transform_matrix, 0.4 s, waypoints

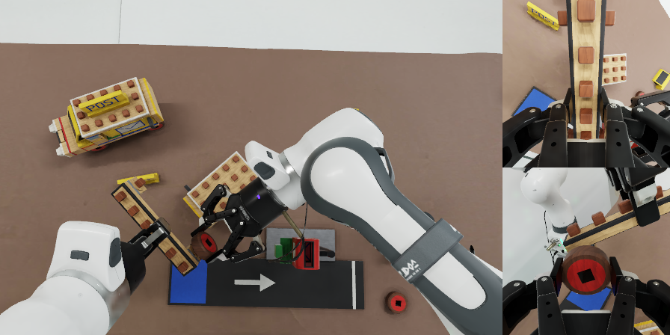R 401 80 281, -57 75 -35, 82 52 -22, 52. L 428 162 303, 36 -16 -92, 56 -75 35, 32. Camera 450 10 878, 15 -2 -99, 0 -100 2
right matrix: -0.014 0.823 -0.568 0.401 0.411 0.522 0.747 0.080 0.912 -0.222 -0.346 0.281; gripper: 0.052
left matrix: 0.742 0.564 0.362 0.428 0.645 -0.748 -0.155 0.162 0.183 0.349 -0.919 0.303; gripper: 0.032

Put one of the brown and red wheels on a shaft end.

right matrix: -0.016 0.822 -0.569 0.396 0.409 0.524 0.747 0.086 0.913 -0.221 -0.344 0.278; gripper: 0.012
left matrix: 0.737 0.569 0.364 0.429 0.653 -0.740 -0.165 0.159 0.175 0.359 -0.917 0.307; gripper: 0.000
